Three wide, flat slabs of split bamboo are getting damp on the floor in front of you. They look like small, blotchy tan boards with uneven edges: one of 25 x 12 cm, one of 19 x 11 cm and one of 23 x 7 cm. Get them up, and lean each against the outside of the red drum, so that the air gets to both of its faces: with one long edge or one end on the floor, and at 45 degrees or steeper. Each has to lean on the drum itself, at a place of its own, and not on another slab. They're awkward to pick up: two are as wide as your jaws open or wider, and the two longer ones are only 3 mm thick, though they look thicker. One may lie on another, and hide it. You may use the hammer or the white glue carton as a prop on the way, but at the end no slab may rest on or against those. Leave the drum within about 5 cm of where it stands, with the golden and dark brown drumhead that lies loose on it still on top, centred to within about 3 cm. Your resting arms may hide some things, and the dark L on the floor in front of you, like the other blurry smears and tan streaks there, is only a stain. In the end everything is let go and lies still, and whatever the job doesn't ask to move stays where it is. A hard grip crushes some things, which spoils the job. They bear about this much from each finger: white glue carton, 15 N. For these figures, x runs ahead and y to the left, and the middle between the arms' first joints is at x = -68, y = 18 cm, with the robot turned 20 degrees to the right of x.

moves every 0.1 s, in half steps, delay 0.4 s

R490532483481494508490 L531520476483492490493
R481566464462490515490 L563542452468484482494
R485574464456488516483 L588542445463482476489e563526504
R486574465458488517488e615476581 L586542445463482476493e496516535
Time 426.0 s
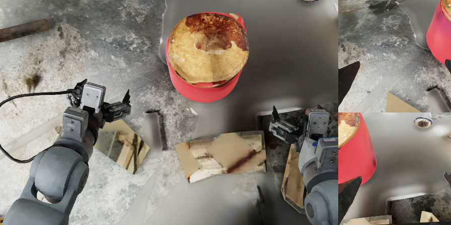C575 R570747323497561579600500504102e589686174 L462747334517559579597502477102e420688190

R486576465458488517483e669442612 L582542446465484478489
R489584457453484514488e660430636 L582548444465488480492
R487586457453482514483 L583552441467486480488e512516531
R489586461455484514488 L578554444470486484492e532518518
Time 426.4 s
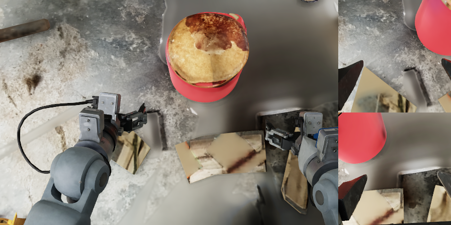C575 R565759316483578561599514509088e596686182 L474755324518574565598485490093e430692190

R494592470467488508488 L575558440472488485488
R504596479476490503494e507498588 L575560440476488487491
R502562486486496502500e503496554 L569564439478486489487e529508503
R508524497 L569566437481488490490e513506508
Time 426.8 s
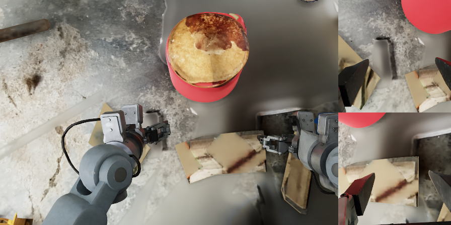C575 R560773308468588535595530511072e621677203 L488763314522583550596472505083e428694196

R506502503 L548576452485494496491
R506502499e515480520 L538582467489494495495
R506502499e514480518 L516554484494496497500e489506522
R506502499 L503522492e480504519
